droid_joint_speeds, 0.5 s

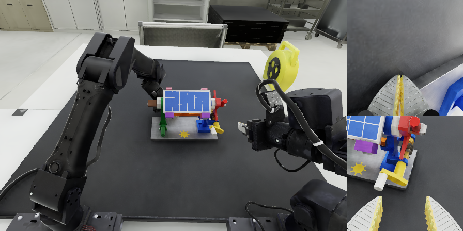R joints 35 22 20 -30 12 9, 209 -166 185, 81 28 -52, 33 -94 -1, 33. L joints -15 144 107 -47 39 -25, 434 19 13, -11 -62 -77, 13 -78 61, 0. Camera -155 38 522, 76 -1 -65, 2 -100 4

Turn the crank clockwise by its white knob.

[0.00, 0.00, 0.00, 0.00, 0.00, 0.00, 0.62, 0.11, 0.17, 0.42, -0.20, -0.13, 0.09, 1.00]
